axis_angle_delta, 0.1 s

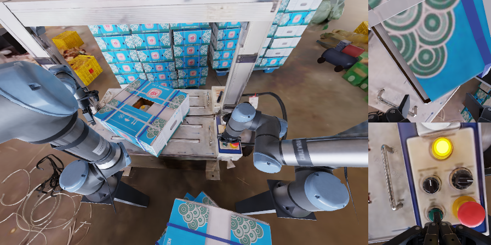R 257 -190 68, 9 0 -100, -14 -99 -1, 0. L 333 613 143, -20 -3 -98, -77 -61 18, 88. Camera -115 3 757, 59 7 -80, 7 -100 -4

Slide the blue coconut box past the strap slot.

right position: -0.1 0.0 1.8; rotation: 0.96 -0.15 0.25 0.1
left position: 0.0 0.0 0.0
